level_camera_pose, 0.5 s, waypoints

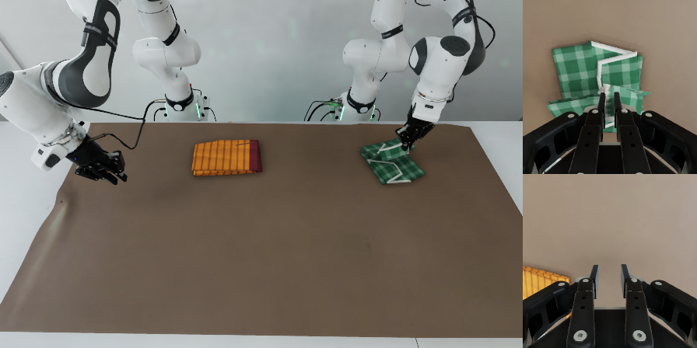R -403 695 484, 30 95 2, -94 30 -15, 28. L 483 738 648, 3 100 -8, -94 0 -33, 12. Camera 879, 0 81 59, 100 -1 0
R399674371530595502406530485028 L621684412503600492406500467012

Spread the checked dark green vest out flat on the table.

L619685412501600493405499468000
